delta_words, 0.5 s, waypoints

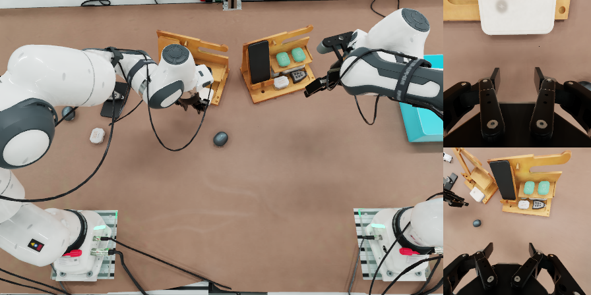R 280 828 467, -32 95 8, 87 26 42, 88. L -135 975 480, 1 100 3, 96 0 -28, 49. Camera 1045, -3 95 32, 100 3 0

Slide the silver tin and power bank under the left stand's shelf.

R open 1 L right 5 down 40 away 22 tipaway 0 open 1
